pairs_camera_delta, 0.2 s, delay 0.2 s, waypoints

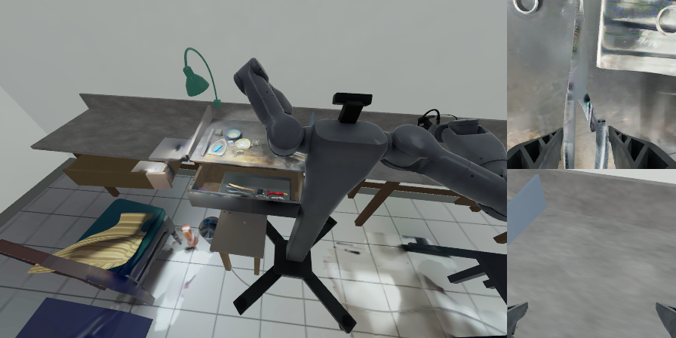R 753 -185 944, -20 -18 96, 97 -15 17, 82. L 157 -125 1148, 0 70 72, 94 25 -24, 30. Camera 810, 0 -70 -72

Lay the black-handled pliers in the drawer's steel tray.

L: position x=-50 y=+22 z=-21 rotation rx=+0.1 ry=+10.2 rz=+10.3 grip=-30
